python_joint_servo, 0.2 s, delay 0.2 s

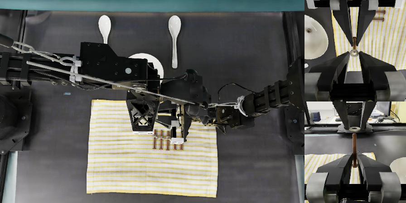R joints -1 30 42 -1 -75 1, 3 25 95, 0 100 3, 100 0 -1, 4. L joints 1 16 -7 -1 80 0, 4 31 154, -1 -2 -100, -100 -1 1, 14. Camera -162 6 797, 27 1 -96, 2 -100 -1
right.servo_j([-0.011, 0.527, 0.739, -0.011, -1.302, 0.011])
right.gripper.move(0.004)
left.servo_j([0.011, 0.284, -0.127, -0.009, 1.396, 0.004])
left.gripper.move(0.014)

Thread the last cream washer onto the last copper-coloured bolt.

right.gripper.move(0.000)
left.servo_j([0.011, 0.291, -0.118, -0.009, 1.391, 0.003])
left.gripper.move(0.000)
